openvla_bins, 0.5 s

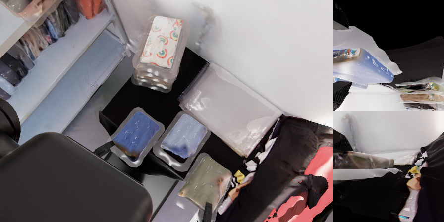R 179 420 882, 31 -83 46, -21 42 89, 42. L -267 169 993, 75 -41 52, 38 -39 -84, 88. Camera 1044, 0 -18 -98

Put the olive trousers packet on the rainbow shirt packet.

128 127 123 128 128 128 70 129 128 128 128 128 128 219
